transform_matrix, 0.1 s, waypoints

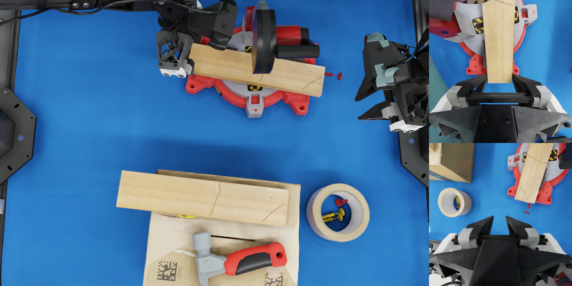R 54 -274 109, -11 38 -92, 99 7 -9, 32. L 172 52 58, -5 -27 -96, -98 19 0, 60. Camera -178 7 784, 23 0 -97, 2 -100 1
right matrix: -0.035 0.993 -0.113 0.054 0.923 0.075 0.376 -0.274 0.382 -0.091 -0.920 0.109; gripper: 0.032
left matrix: -0.177 -0.983 -0.053 0.172 -0.945 0.185 -0.271 0.052 0.276 0.002 -0.961 0.058; gripper: 0.060

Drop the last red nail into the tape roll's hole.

right matrix: 0.066 0.993 -0.100 0.094 0.909 -0.018 0.417 -0.273 0.412 -0.118 -0.903 0.104
left matrix: -0.177 -0.983 -0.055 0.169 -0.947 0.185 -0.264 0.052 0.270 0.005 -0.963 0.058; gripper: 0.045
